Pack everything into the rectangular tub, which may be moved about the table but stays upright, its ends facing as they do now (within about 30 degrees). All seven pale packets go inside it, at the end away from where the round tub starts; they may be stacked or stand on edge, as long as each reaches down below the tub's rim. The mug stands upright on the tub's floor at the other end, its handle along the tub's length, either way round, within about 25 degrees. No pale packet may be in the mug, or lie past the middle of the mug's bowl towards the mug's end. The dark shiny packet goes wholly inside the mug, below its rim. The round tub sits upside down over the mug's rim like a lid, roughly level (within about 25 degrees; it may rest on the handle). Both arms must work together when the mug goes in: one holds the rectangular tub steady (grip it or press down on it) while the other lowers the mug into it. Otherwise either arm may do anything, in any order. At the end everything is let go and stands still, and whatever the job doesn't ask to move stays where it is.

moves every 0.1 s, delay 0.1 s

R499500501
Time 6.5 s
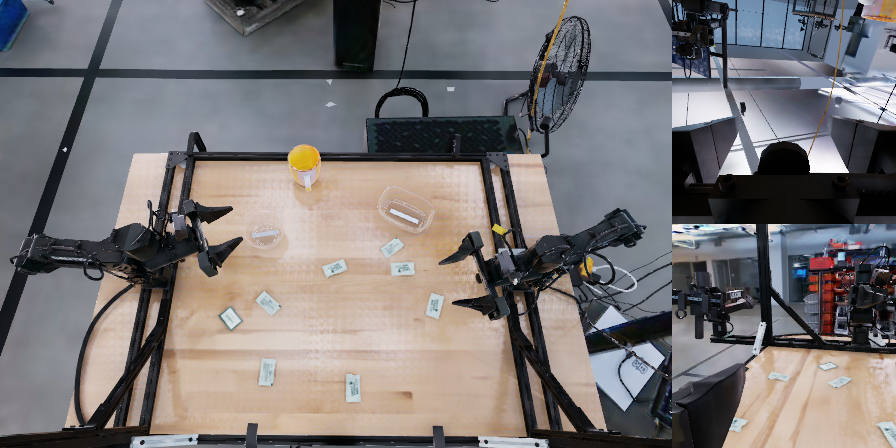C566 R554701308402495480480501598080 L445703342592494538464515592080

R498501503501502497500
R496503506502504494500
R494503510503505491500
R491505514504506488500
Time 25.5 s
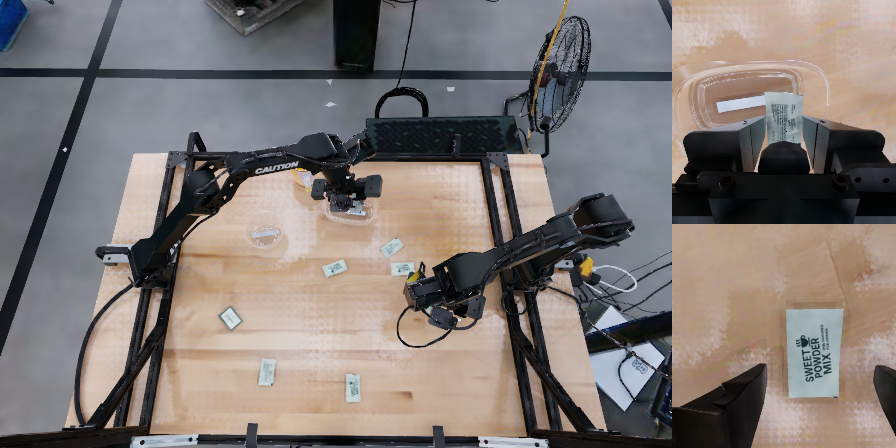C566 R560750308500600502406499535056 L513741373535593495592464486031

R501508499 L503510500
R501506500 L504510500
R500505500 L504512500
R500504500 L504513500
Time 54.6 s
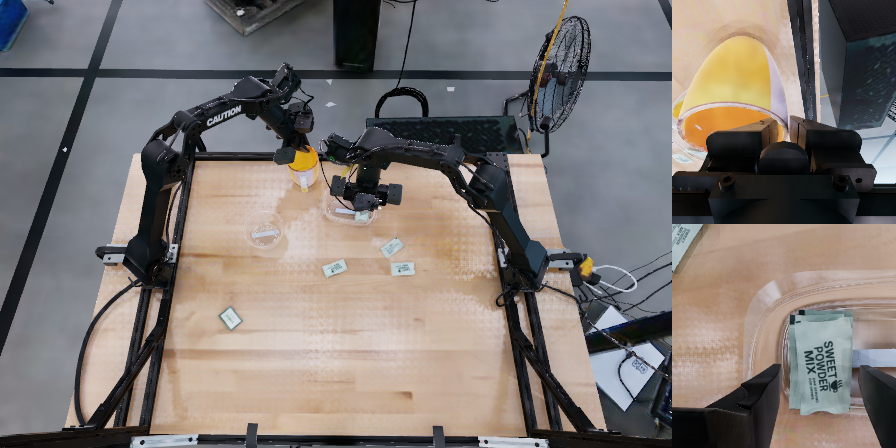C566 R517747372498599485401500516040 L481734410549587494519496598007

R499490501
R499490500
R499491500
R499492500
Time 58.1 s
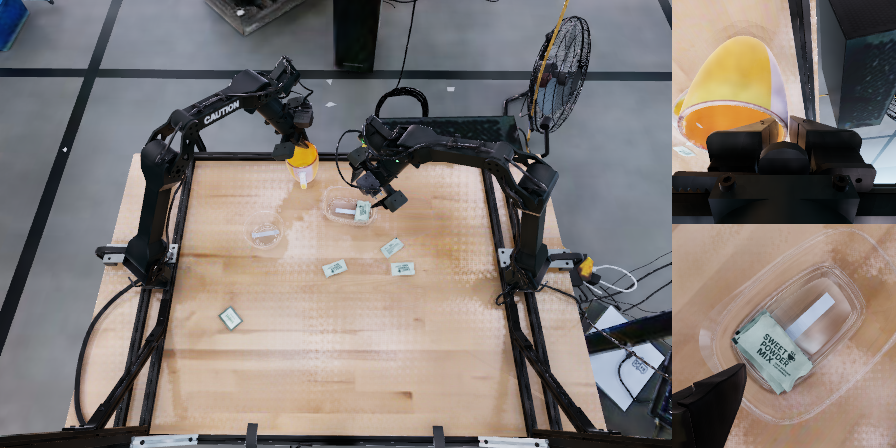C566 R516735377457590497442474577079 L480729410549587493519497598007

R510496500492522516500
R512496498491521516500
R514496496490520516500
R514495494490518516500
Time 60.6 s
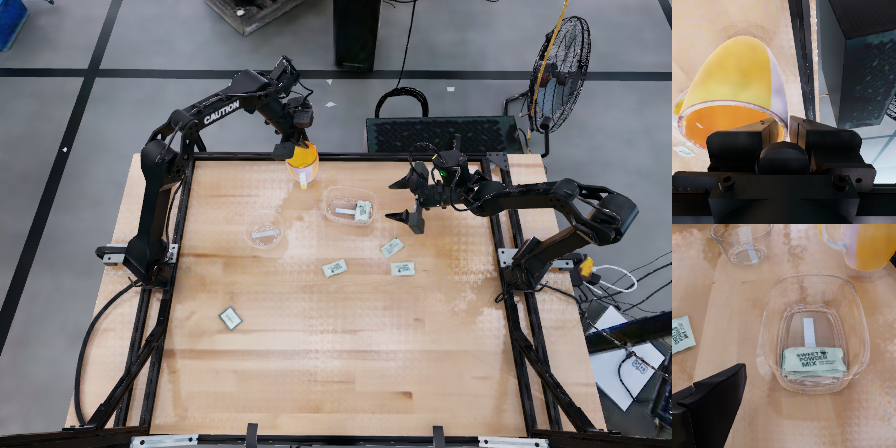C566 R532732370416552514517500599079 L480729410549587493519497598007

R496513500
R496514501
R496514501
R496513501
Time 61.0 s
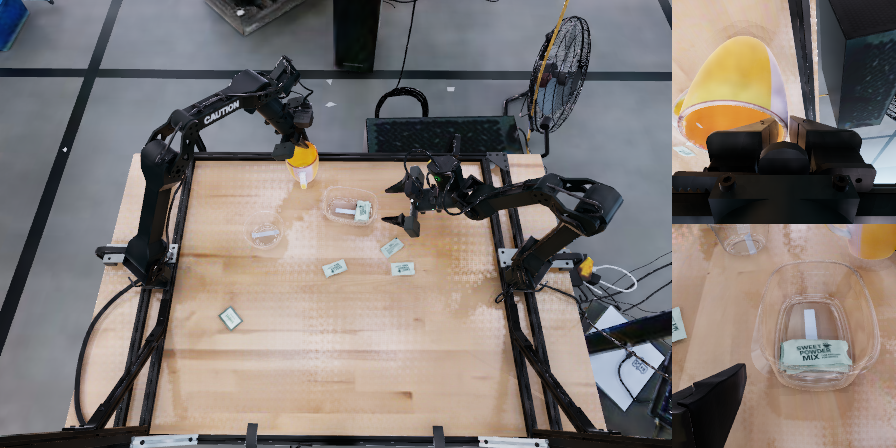C566 R530737371416552514516500599079 L480729410549587493519497598007

R496513501
R497513501
R497513501
R496511501501501500500
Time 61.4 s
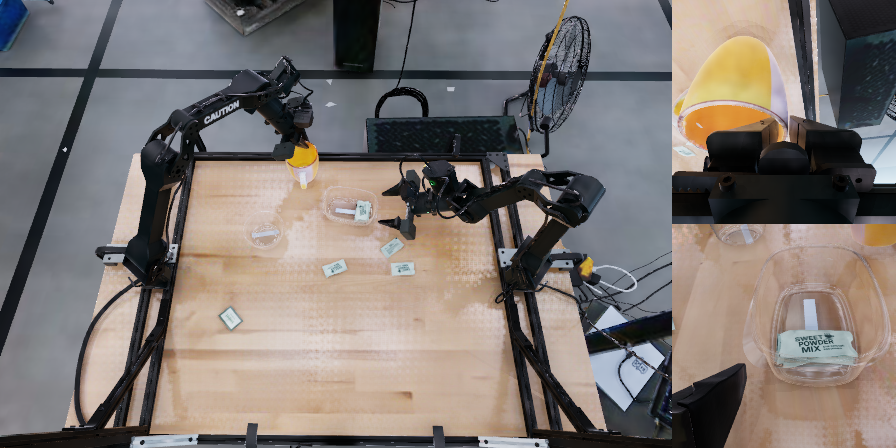C566 R528743371416552514516500599079 L480729410549587493519497598007

R497508500
R497507500
R496507501
R495507501
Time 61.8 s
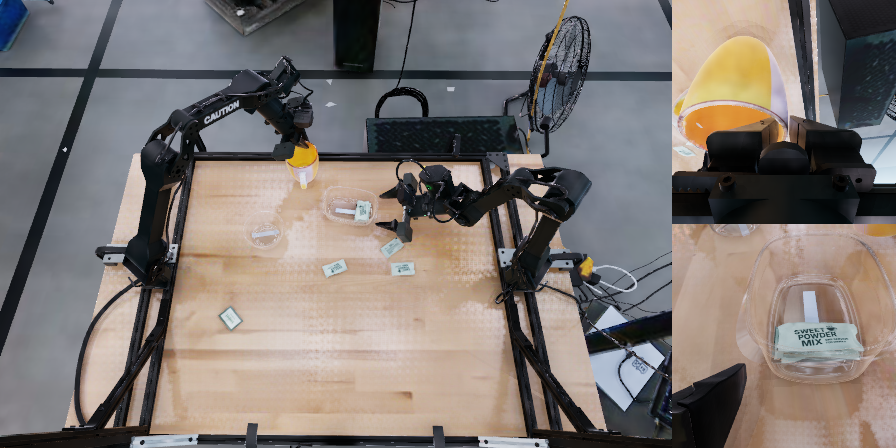C566 R527746371416552515517499599079 L480729410549587493519497598007

R495505501
R495505501
R496504501
R497503501
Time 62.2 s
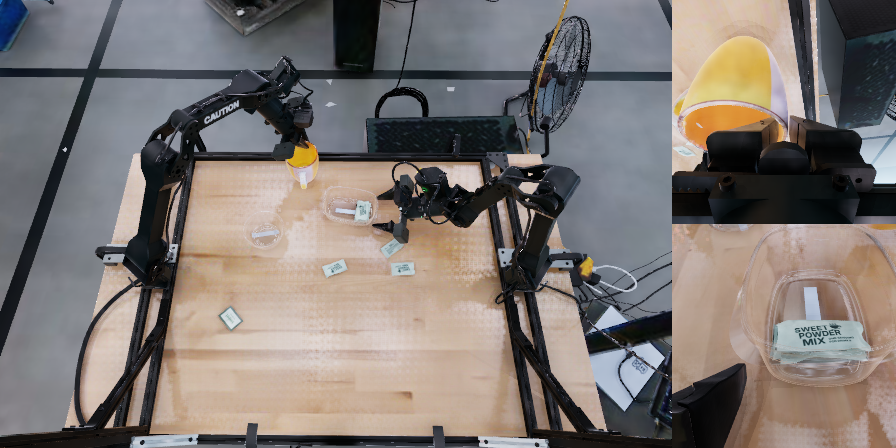C566 R525748371416552515517499599079 L480729410549587493519497598007

R497504501
R498503501
R497501501
R496500501
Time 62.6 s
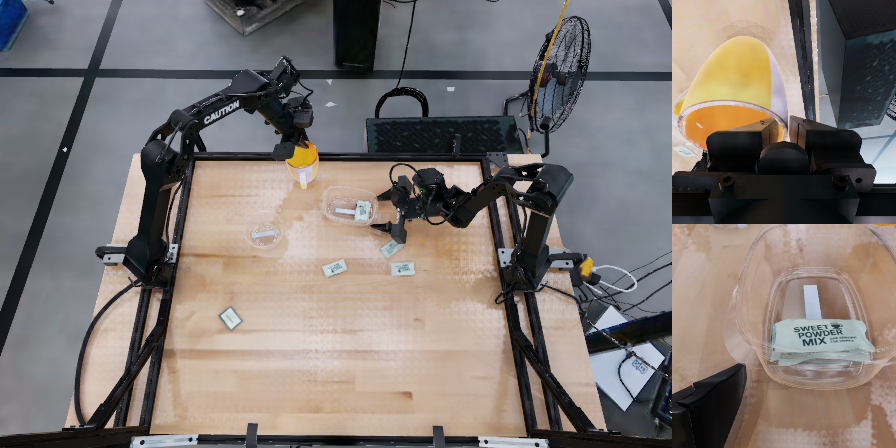C566 R524750372416552515517499599079 L480729410549587493519497598007

R495500501
R496501501
R495501501
R495501501
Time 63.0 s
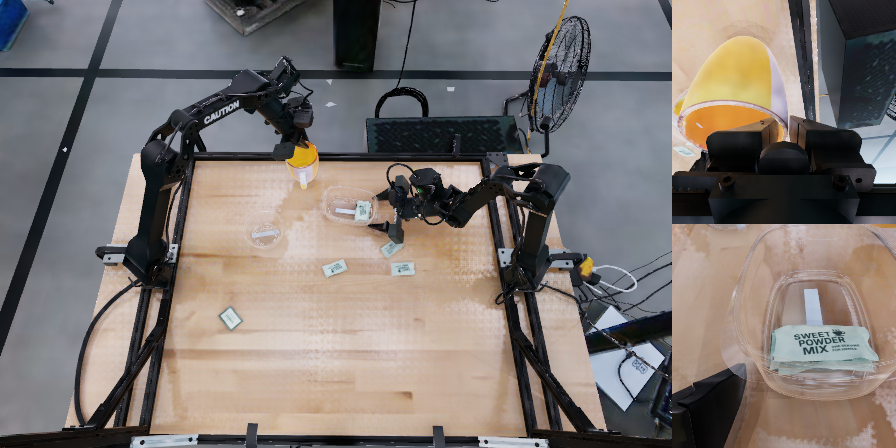C566 R522750372416552515517499599079 L480729410549587493519497598007

R495501501
R495501502
R497501501500500501483
R499500500500500501483
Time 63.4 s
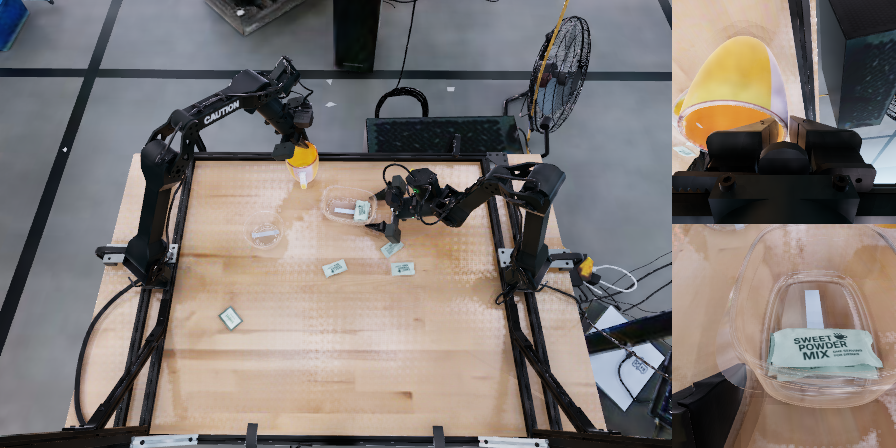C566 R520750372416552515517499599078 L480729410549587493519497598007

R501500500500500500487
R500500500499500500487
R500500500499500500487
hold
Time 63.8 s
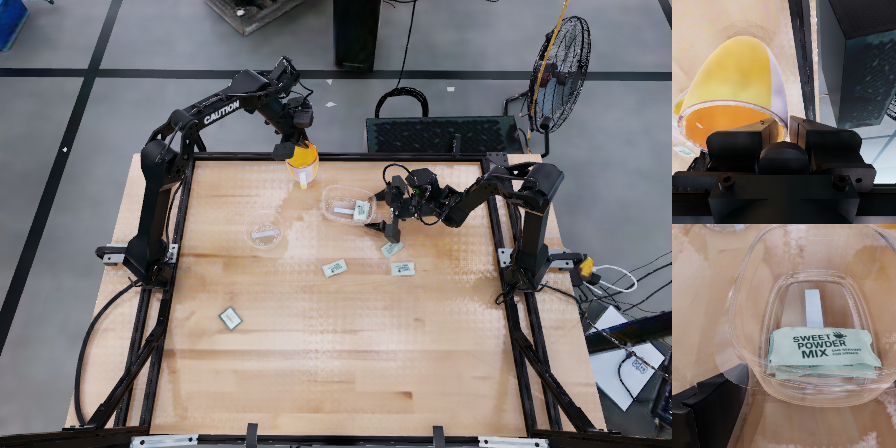C566 R520750372416552515517499599076 L480729410549587493519497598007

hold
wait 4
L500496497499498501493
L497486490497495503493
L494475480496490505493
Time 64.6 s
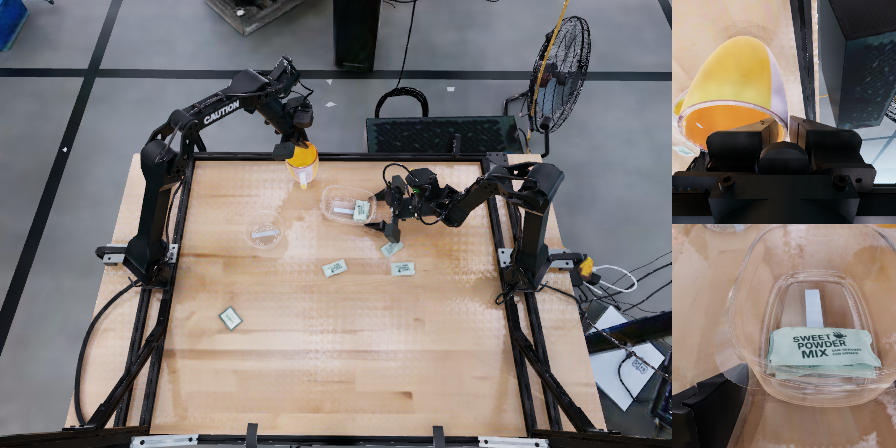C566 R520750372416552515517500599076 L480728409548588493517498599007

L491465471495485507493
L487462466495483508493
L483462465496482507493
L482466467497483506493
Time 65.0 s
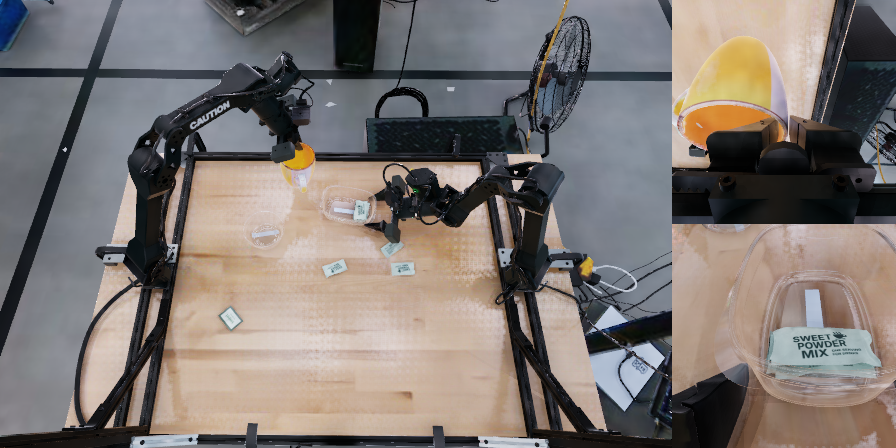C566 R520750372416552515517500599076 L476714398539592497497504600007

L483473474498486505493
L489484483498491504493
L495494494499496502493
hold
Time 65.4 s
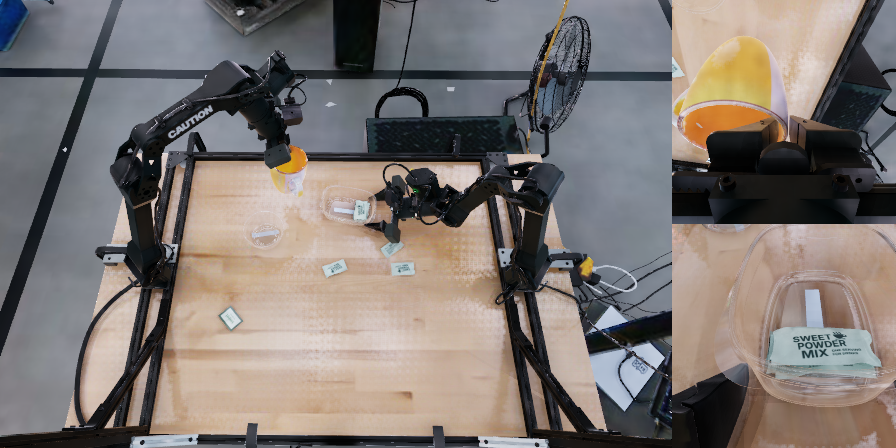C566 R520750372416552515517500599076 L471704389533594501480506598007

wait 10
L501500500
L502502499500498501493
L504503499500495501493
L505505498499491502493
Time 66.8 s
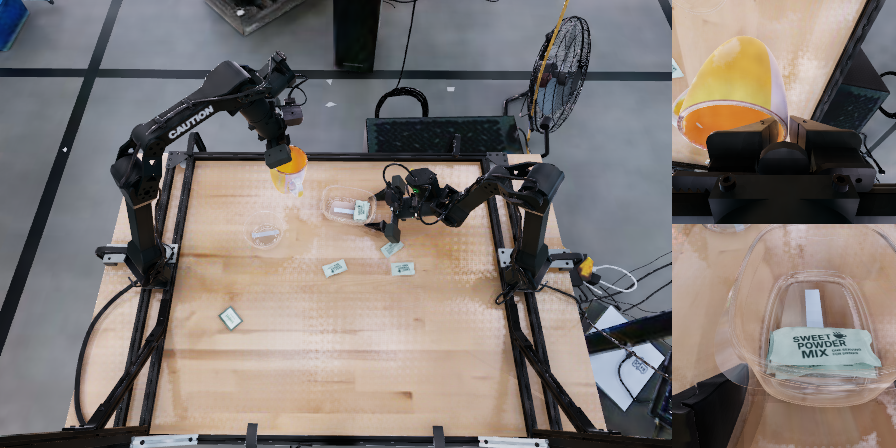C566 R520750372416552515517500599076 L471704389532595502478505597007

L506507498499488503493
L508508497500486504493
L509509496500484504493
L510509497501482503493
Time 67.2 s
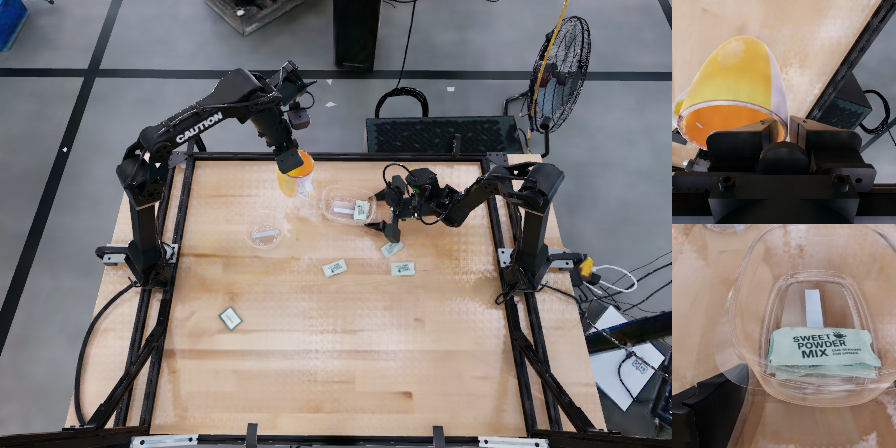C566 R520750372416552515517500599076 L474707388526596507462504592007

L511510496501481502493
L512510495502480502493
L513510494502479502493
L513509494503478501493
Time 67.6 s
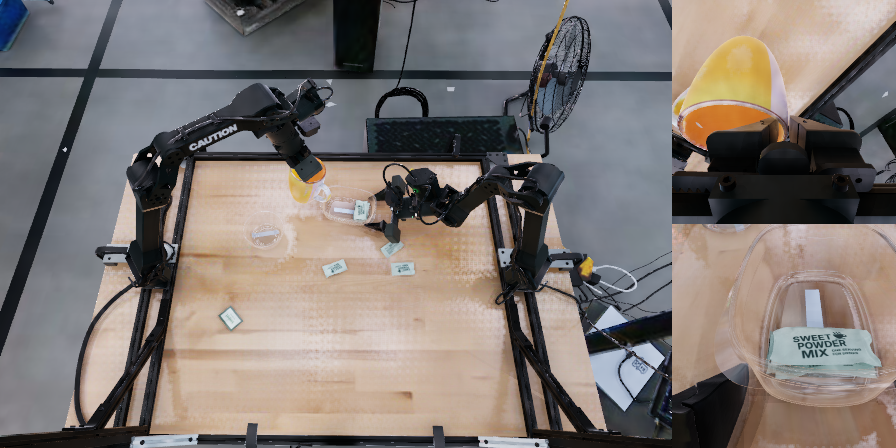C566 R520750372416552515517500599076 L478712386519597516439499579007

L513509495505478499493
L513509493505478498493
L513507492506479498493
L513507492506480497493
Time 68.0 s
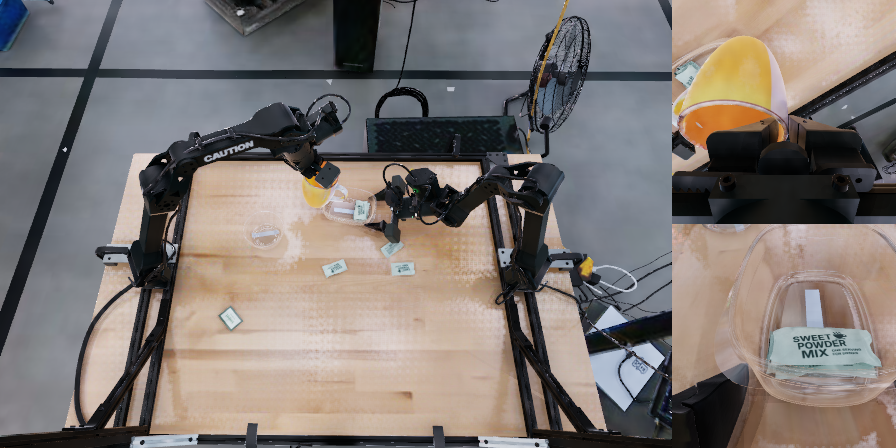C566 R520750372416552515517500599076 L484716383511595529416493554007

L513505493506481496493
L512505493506482495493
L511504493506484495493
L509503493506486495493
